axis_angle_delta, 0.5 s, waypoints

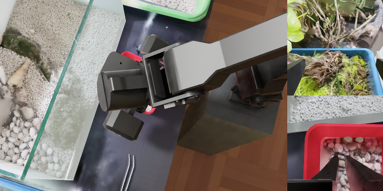R 230 -156 37, 42 -6 -90, -13 -99 1, 7. L 352 228 299, 79 -1 -61, 0 -100 1, 86. Camera 148 -2 762, 6 -20 -98, -95 -30 0

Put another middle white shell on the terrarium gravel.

right position: -0.2 0.0 3.4; rotation: 0.00 -0.94 0.34 0.3; gripper: 0.4
left position: 0.0 0.0 0.0
